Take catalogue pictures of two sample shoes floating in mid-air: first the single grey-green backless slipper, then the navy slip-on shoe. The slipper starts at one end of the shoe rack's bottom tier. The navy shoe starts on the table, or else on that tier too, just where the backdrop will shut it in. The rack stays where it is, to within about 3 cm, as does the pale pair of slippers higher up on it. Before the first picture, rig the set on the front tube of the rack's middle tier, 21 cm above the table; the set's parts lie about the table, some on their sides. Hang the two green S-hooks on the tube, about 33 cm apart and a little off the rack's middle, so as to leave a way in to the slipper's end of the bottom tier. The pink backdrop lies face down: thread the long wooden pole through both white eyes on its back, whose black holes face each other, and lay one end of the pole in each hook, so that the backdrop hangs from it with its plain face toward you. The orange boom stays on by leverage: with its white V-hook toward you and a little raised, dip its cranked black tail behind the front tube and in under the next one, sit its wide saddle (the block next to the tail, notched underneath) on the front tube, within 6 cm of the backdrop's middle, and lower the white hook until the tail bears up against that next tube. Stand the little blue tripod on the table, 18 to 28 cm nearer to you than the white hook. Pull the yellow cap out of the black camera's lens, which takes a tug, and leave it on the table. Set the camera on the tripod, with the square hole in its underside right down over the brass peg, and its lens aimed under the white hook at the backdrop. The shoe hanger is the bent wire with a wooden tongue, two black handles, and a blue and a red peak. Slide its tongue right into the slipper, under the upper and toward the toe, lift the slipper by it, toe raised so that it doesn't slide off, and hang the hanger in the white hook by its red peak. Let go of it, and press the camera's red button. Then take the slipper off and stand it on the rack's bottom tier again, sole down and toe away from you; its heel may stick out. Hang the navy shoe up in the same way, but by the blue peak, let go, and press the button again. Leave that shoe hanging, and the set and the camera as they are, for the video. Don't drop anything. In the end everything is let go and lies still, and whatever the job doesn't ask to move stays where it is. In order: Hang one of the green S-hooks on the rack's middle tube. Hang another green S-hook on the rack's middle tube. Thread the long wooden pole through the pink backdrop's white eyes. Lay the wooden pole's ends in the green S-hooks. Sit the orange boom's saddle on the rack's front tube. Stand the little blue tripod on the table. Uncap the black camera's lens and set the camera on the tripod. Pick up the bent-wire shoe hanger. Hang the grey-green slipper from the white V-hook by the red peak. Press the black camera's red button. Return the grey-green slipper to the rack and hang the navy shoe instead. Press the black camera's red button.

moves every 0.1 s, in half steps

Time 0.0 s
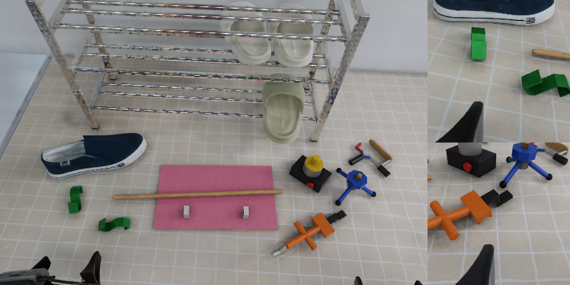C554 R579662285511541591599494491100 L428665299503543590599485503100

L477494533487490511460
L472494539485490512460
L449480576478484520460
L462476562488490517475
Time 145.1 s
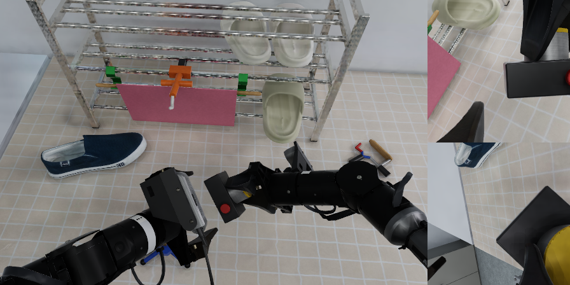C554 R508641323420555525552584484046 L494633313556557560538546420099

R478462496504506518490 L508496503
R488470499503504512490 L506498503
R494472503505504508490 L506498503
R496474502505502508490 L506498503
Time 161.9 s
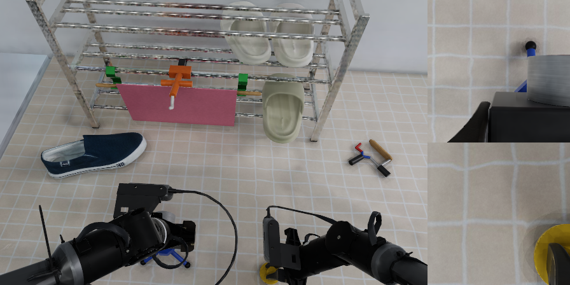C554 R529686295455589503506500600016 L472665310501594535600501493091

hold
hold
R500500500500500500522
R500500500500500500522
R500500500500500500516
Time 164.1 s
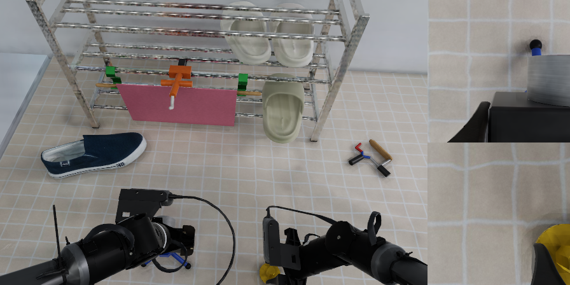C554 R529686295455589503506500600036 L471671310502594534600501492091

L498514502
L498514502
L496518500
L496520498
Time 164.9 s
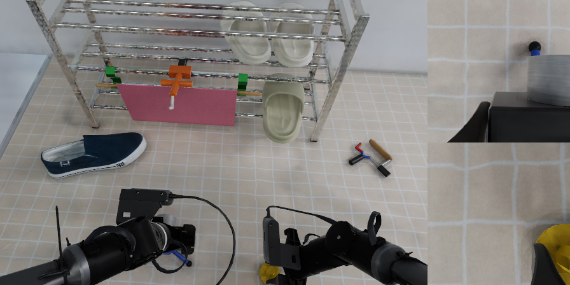C554 R529686295455589503506500600036 L472671311503593536600500492091

L493520493
L493520493
L493520493
L493520493
L493520493496500504514
L493520493496500504510
L493520493496498504508
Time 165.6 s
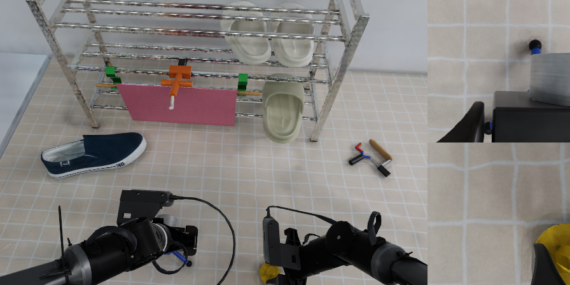C554 R529686295455589503506500600036 L472672311503593536600500492099

L493514493
L494508497
L496504496
hold
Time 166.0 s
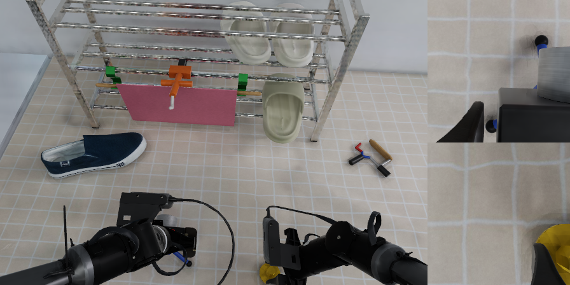C554 R529686295455589503506500600036 L471674310501594535600501493099

hold
R506486499 L499486494
R512474499 L499474490
R526452501498506498500 L498444482500502500500
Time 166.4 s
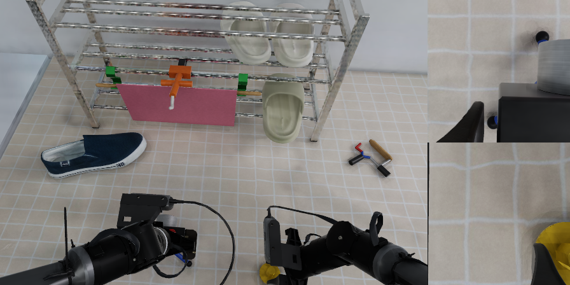C554 R530685295455589503506500600036 L471673309500594535600503492099

R539434508498510496500 L502416476502504500500
R547436523497526490500 L504402476509528505500
R550446535494540484500 L504402479513550513500
R551460543492552481500 L505410485520570520500
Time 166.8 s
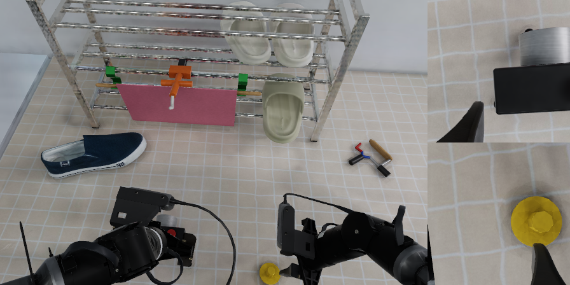C554 R537676299461592506521502598036 L471660305501592538597508476099

R551466547492556479500 L503416494525580524500
R551470549494558479500 L502420498527584527500
R551470549494560479500 L502422500529584531500
R551472551494562479500 L500422500532582533500
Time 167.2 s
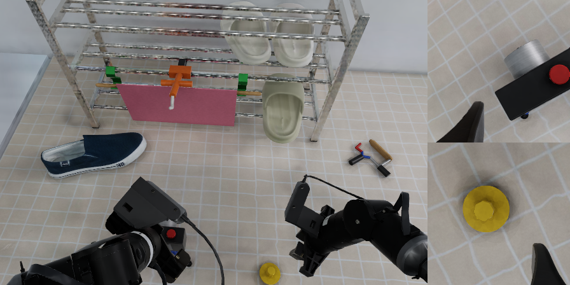C554 R544672306476596513551501586036 L472649304507587548573528437099

R553474551492562479500 L498422500534582533500
R556476553490564477500 L496424502536580535500
R558474552489568475500 L498424502536578537500
R564474558491574473500 L501430508538576538500
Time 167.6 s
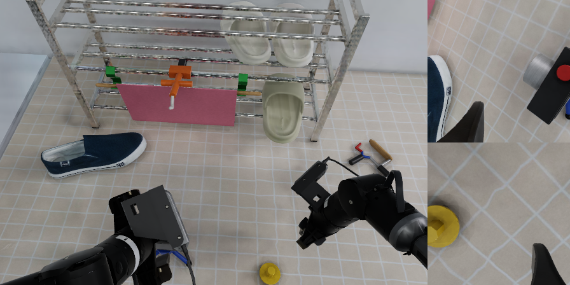C554 R551669315493599513578497563036 L472639304515580558530552420099

R569474563493580473500 L505432512540574540500
R569480569502582476500 L512438517543572542500
R570486571510582479500 L520442522545572542500
R566498576522578484500 L529446525546570541500
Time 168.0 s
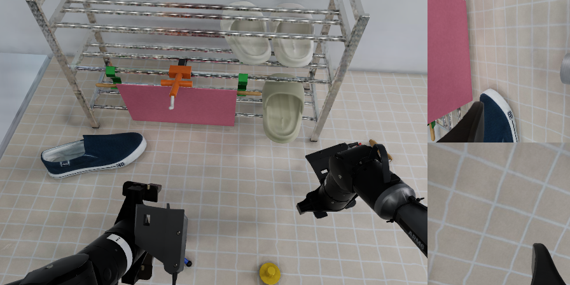C554 R560667325511599512596486524036 L474632307521571567483570431099

R565504580533576485500 L537450526547570543500
R559508580539570488500 L539458526547568545500
R553508583543564492500 L541464526549566547500
R548506579545558491500 L543470526550562551500
